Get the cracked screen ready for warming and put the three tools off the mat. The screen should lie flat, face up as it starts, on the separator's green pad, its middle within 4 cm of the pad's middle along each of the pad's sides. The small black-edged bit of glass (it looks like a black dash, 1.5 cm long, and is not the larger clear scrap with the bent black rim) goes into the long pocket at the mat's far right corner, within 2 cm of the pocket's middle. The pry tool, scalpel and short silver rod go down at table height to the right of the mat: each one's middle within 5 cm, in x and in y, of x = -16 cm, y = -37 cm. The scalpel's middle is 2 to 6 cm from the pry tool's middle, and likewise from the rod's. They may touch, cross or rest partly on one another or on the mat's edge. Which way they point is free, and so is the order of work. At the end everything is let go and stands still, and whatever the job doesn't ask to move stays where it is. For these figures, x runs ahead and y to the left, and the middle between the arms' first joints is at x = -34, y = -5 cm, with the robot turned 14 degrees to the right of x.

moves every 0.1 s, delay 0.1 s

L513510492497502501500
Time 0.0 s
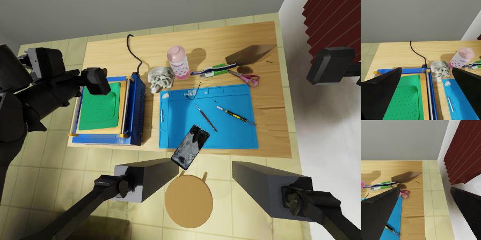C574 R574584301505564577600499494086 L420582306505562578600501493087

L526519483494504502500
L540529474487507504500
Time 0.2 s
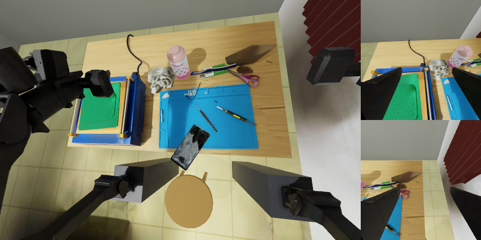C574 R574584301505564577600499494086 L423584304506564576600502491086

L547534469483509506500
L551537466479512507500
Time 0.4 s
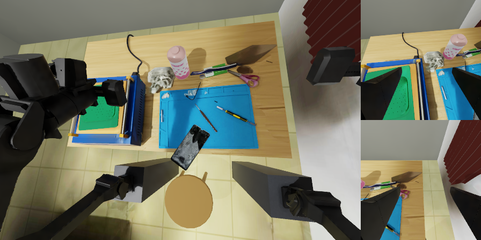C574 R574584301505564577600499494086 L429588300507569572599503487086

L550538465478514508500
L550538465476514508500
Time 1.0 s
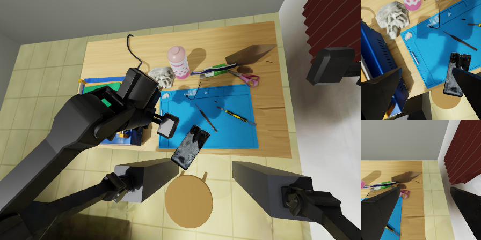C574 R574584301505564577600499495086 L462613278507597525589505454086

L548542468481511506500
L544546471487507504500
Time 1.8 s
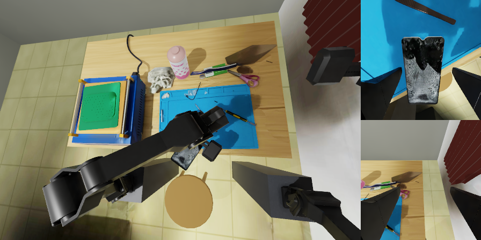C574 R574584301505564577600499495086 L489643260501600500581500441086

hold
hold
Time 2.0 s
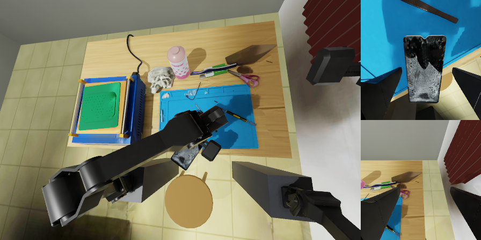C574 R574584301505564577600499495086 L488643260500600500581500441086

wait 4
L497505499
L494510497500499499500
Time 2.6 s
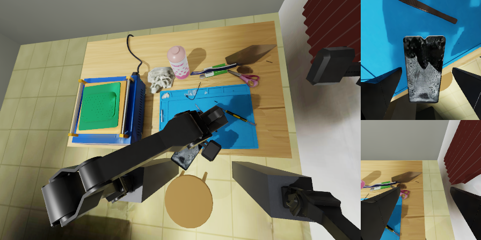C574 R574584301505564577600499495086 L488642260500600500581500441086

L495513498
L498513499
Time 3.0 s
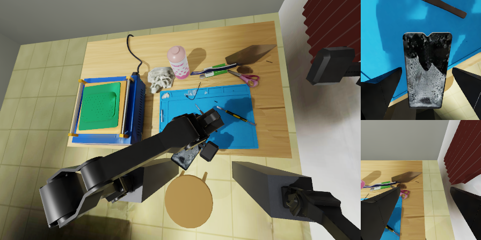C574 R574584301505564577600499495086 L487647260501600501581499442086

L500508500
L500508499
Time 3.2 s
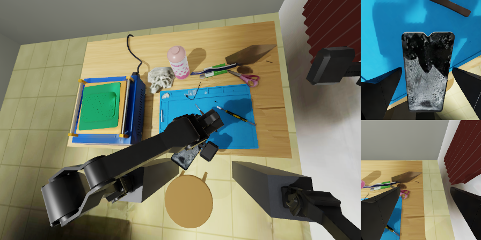C574 R574584301505564577600499495086 L487649260501600501581499442086

L500504500
L500502499
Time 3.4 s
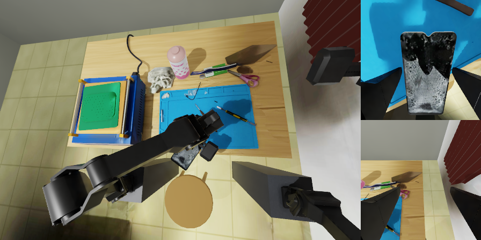C574 R574584301505564577600499495086 L487650260501600501581499442086

hold
hold
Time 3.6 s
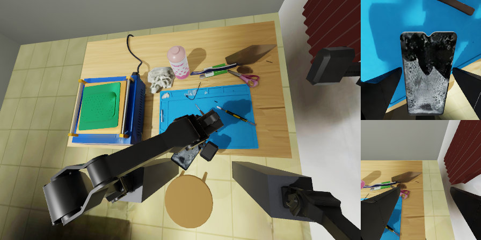C574 R574584301505564577600499495086 L487650260501600501581499442086

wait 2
L500500500500500500482
L499500500500500500482
L500500500500500500491
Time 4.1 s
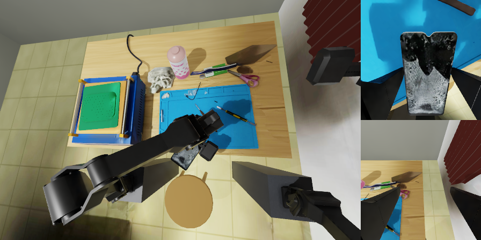C574 R574584301505564577600499495086 L486650260501600501582500442077

L500500499500500501493
L500499500500500500493
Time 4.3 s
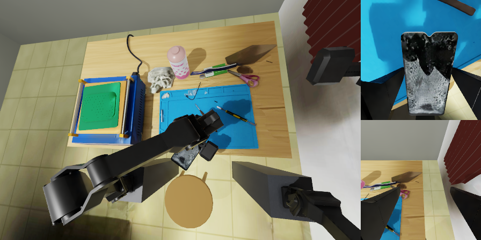C574 R574584301505564577600499495086 L486650260501600501582500442076

L500500500500500500493
hold
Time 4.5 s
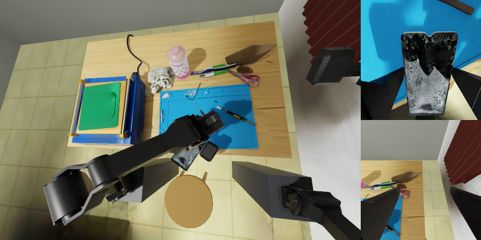C574 R574584301505564577600499495086 L487650260501600501581500442076

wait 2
L498486501
L496472502
L494452503
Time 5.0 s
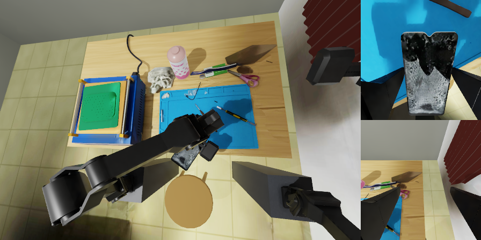C574 R574584301505564577600499495086 L486647260501600501582499442076

L493440504
L488432505500498500490
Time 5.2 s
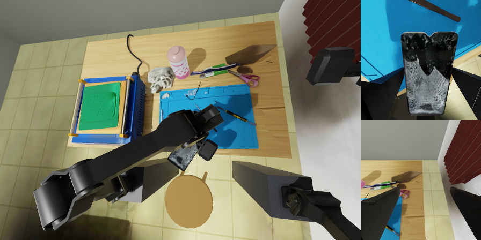C574 R574584301505564577600499495086 L485637261501600501582499442076

L483431506500496500490
L467444514500492500504
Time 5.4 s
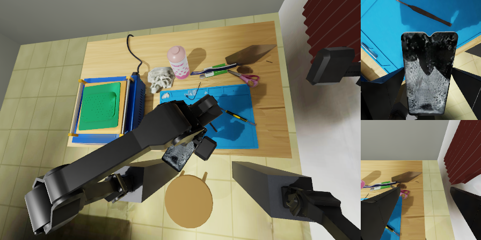C574 R574584301505564577600499495086 L483623262501600500583500444076

L453457521500489500500
L441478526500486501500
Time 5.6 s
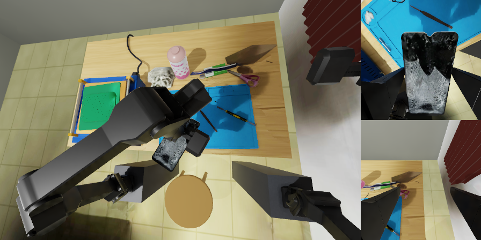C574 R574584301505564577600499495086 L476612265501600500586499449075

L437491528500484501500
L434500529500482501500
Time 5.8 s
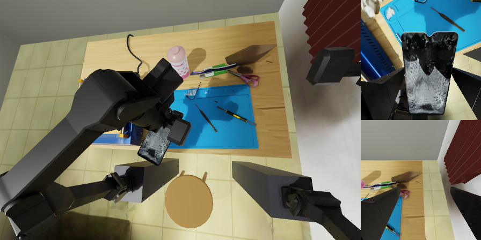C574 R574584301505564577600499495086 L464608271501600500591499458076

L434500529501482500500
L434500528501483500500
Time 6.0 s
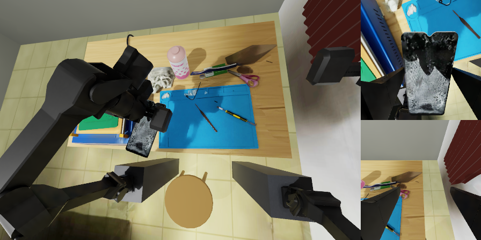C574 R574584301505564577600499495086 L450608277500600500596500471076

L434500528500483501500
L434500529500484501500
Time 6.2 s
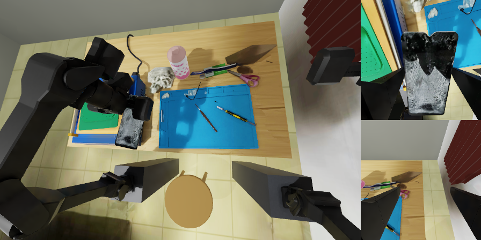C574 R574584301505564577600499495086 L437608282501600501598500482076

L435499529500485500500
L435500529500489500500
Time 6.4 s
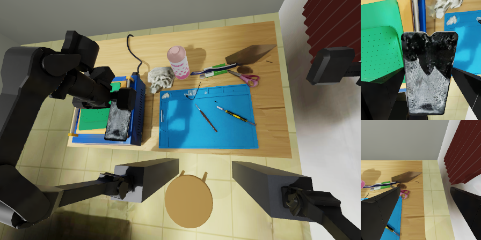C574 R574584301505564577600499494086 L424608288500600501600500494076

L435500529500492500500
L445511524500496500500
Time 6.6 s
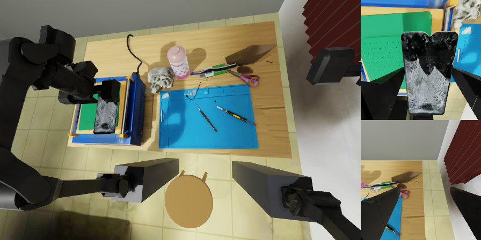C574 R574584301505564577600499494086 L411608294500600501600500501076

L455521520
L477526511
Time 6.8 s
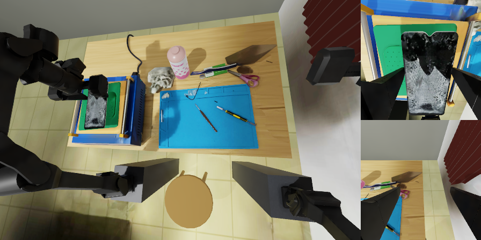C574 R574584301505564577600499494086 L402610298500600501600500504076

L493525504
L502516500
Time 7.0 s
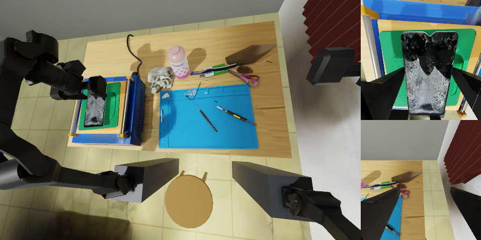C574 R574584301505564577600499494086 L396617300500600500600500503076

L500507500
hold
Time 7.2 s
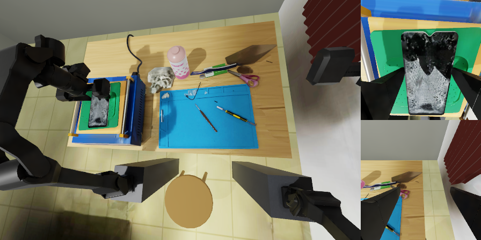C574 R574584301505564577600499494086 L396619301500600500600500503076

hold
hold
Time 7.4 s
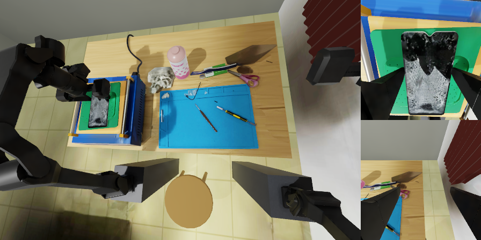C574 R574584301505564577600499494086 L396620300500600500600500503076

hold
R490512497496495498460 L500500500500501500514
R479524493492491496460 L500500500500501500511
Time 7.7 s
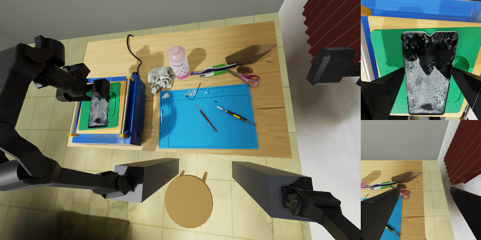C574 R574584301505564577600499494086 L396620300500600500600500503076

R468538489484481491460 L500499500500500500507
R462546487479475488482
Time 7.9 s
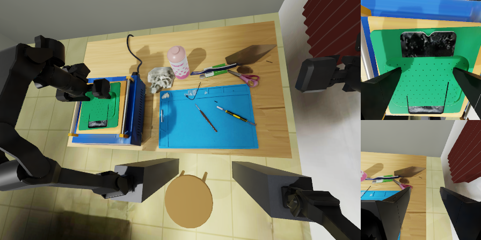C574 R568590299500570572600496504039 L396620300500600501600500503087

R461547486476470486500 L500487501502500501500
R462544487475470487500 L500475501504500501500
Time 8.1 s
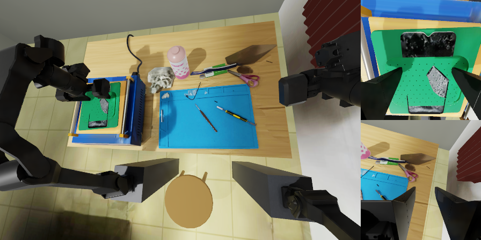C574 R562597297496578563598490519032 L396619301500600501600500502085

R465542488474470486500 L500468502516500504500
R465542487475470486500 L500469502525500505500
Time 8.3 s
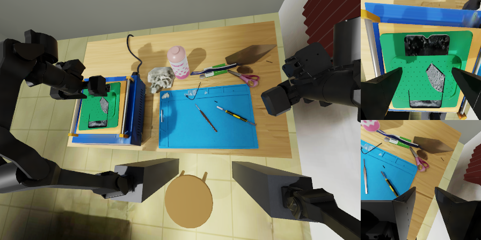C574 R553608294491590542588487546032 L396613301499600506600501503085

R465546487475470487500 L499482502518500504500
R464550487476470487500 L500494500506500501500
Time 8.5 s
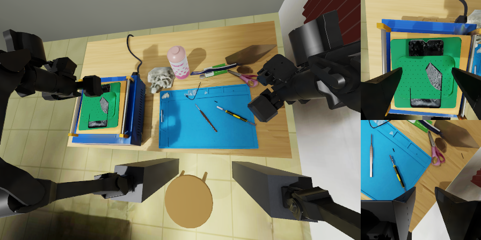C574 R546617291493597523575490565032 L396607302495597523600504503085

R467553488482477490500
R470554490487484493500
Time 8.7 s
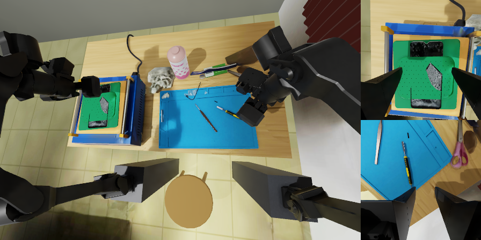C574 R539627288498600507560496580032 L396607301495597525600504503085

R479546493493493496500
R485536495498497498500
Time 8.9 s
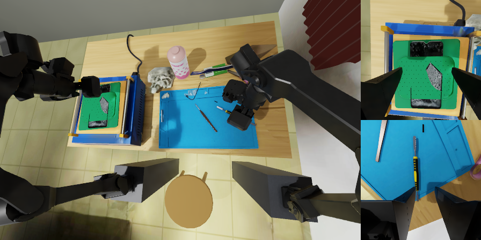C574 R533637286502600499552500585032 L396607301495597525600504503085

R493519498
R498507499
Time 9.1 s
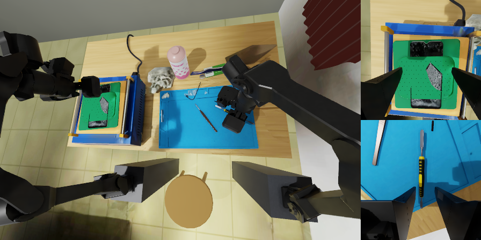C574 R531644286502600498551500586032 L396607301495597525600504503085

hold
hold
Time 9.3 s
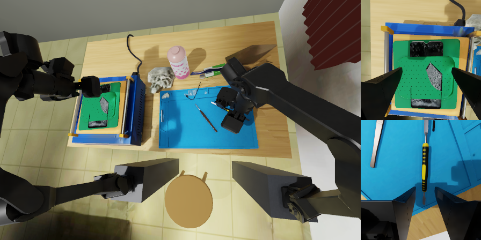C574 R531645286503600498551500586032 L396607301495597525600504503085

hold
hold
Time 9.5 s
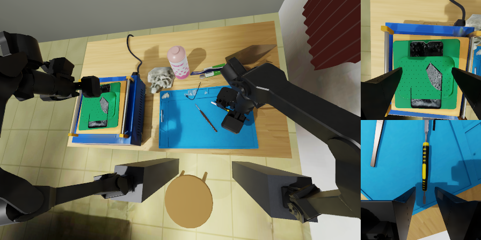C574 R531644286503600498551500586032 L396607301495597525600504503085

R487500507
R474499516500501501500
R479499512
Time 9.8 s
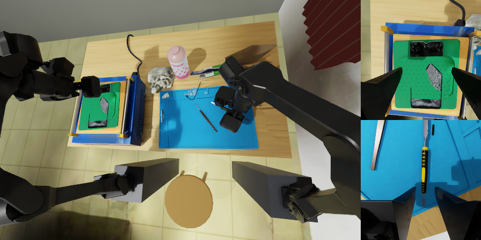C574 R530644287503600498551500586032 L396607301495597525600504503085

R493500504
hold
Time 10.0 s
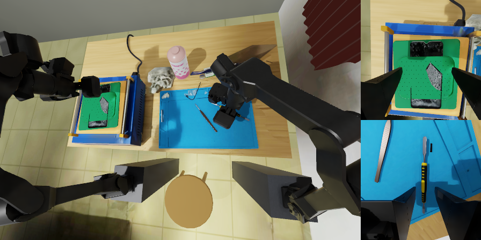C574 R524644290502600499552500585032 L396607301495597525600504503085

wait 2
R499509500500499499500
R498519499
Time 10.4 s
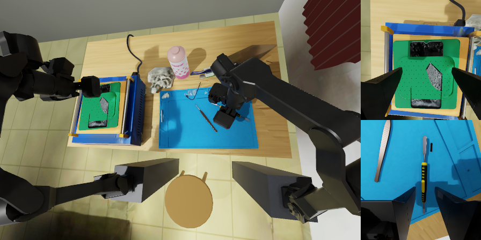C574 R524645290502600498552500585032 L396607301495597525600504503085

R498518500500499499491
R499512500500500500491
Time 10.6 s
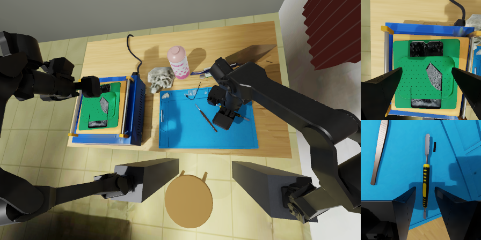C574 R524649289503600498551500586028 L396607301495597525600504503085

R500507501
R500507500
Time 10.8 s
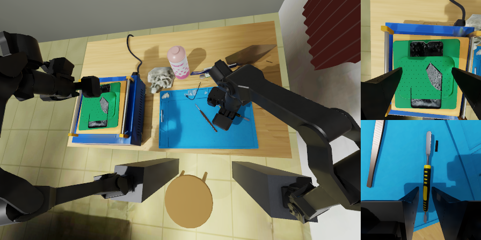C574 R524651289503600498551500586023 L396607301495597525600504503085

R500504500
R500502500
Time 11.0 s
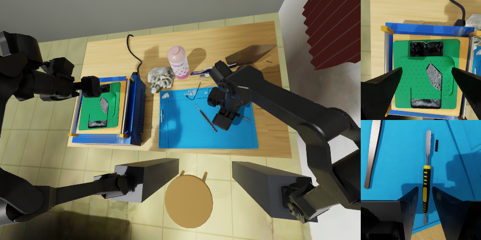C574 R524651289503600498551500586023 L396607301495597525600504503085

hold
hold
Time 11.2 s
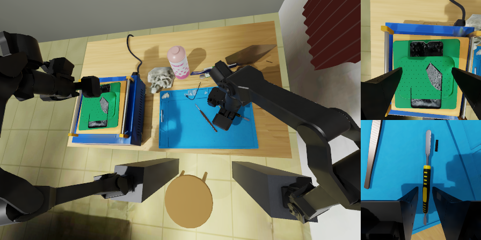C574 R524651289503600498551500586023 L396607301495597525600504503085

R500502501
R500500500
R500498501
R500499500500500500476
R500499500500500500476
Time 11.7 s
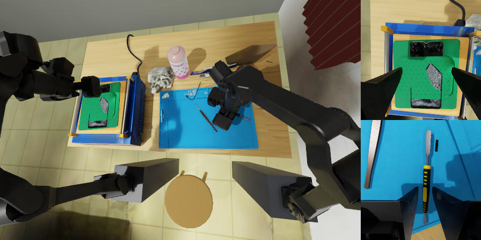C574 R524651289503600498551500586017 L396607301495597525600504503085

R500499501500500500490
R500499501500500500491
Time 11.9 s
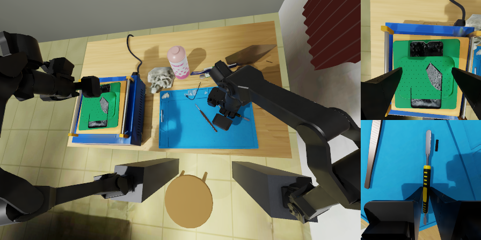C574 R524651289503600498551500586009 L396607301495597525600504503085

R499500501500500500491
R500500501500500500491
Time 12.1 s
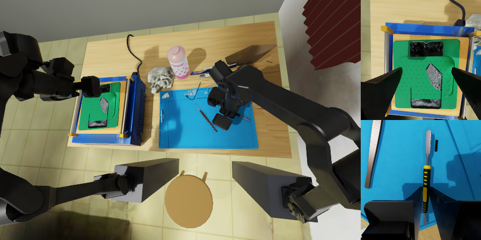C574 R524651289503600498552500586009 L396607301495597525600504503085

R500488500
R501475500
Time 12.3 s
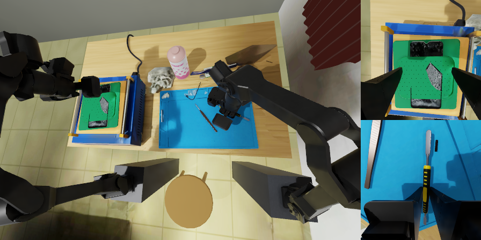C574 R524651290503600498551500586009 L396607301495597525600504503085

R518471496501508500491
R536475491500517500491
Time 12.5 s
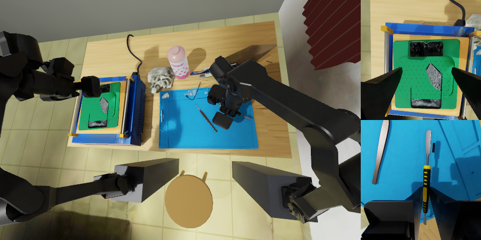C574 R525645289503600498552500585009 L396607301495597525600504503085

R546487488500530500491
R548497487500537500491
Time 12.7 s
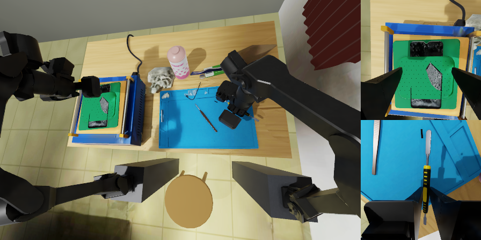C574 R530641288502600499560500580009 L396607301495597525600504503085

R547502487500541499491
R546502488500541500491
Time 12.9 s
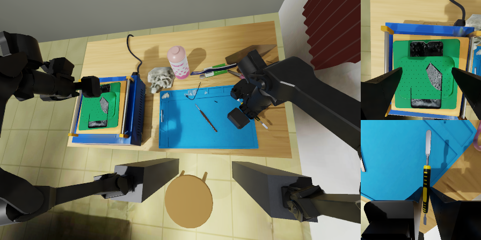C574 R542640284503600497583499556009 L396607301495597525600504503085

R549502487500540500491
R554503486500539500491
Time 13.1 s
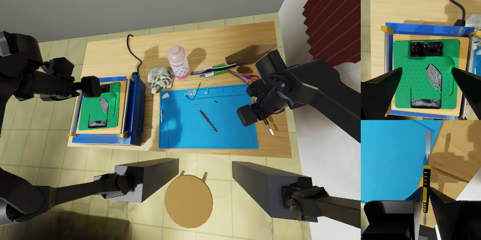C574 R549640282503600497593499537009 L396607301495597525600504503085

R545515488500523500491
R534527491500509500491
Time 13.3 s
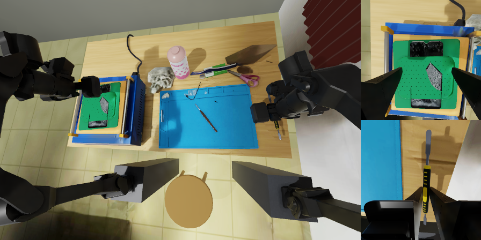C574 R560641279502600497599498511009 L396607301495597525600504503085

R516528495
R505522498
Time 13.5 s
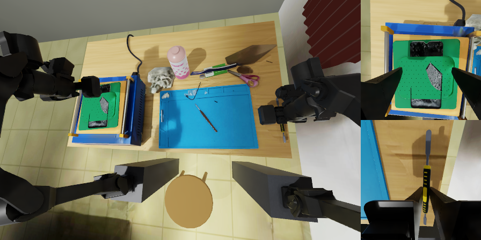C574 R568647277502600497600498503009 L396607301495597525600504503085

R499513500
R500507500
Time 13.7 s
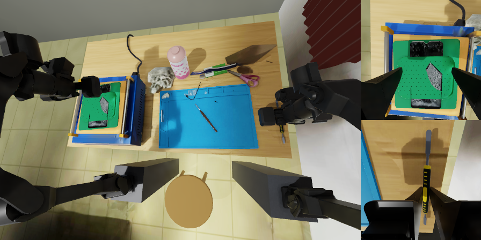C574 R568650277502600497600498503009 L396607301495597525600504503085

R500503500
hold
